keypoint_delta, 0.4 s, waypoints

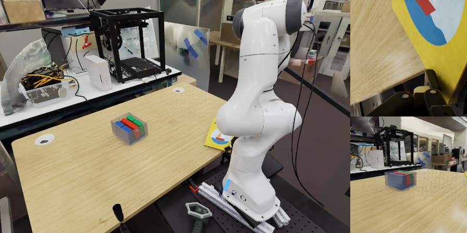R 260 681 736, -85 52 -7, 52 85 6, 19. Camera 693, 0 55 84, 100 0 0

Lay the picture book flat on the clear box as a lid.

R516489502495480497469450494
